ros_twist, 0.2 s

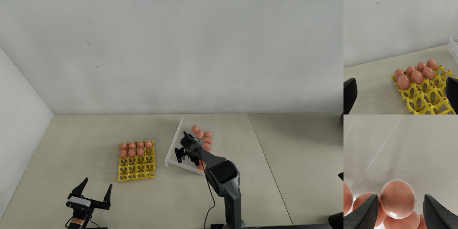R 387 -200 50, 14 -31 -94, 97 23 7, 48. L 182 254 215, 97 -21 -12, -22 -97 -13, 99. Camera -49 -26 968, 63 -4 -78, -3 -100 3

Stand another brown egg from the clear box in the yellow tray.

right_twist: {linear: {x: 0.003, y: -0.004, z: -0.031}, angular: {x: 0.00, y: 0.00, z: 0.00}}
right_gripper: {position: 0.048}
left_twist: {linear: {x: 0.000, y: 0.000, z: 0.000}, angular: {x: 0.00, y: 0.00, z: 0.00}}
left_gripper: {position: 0.099}
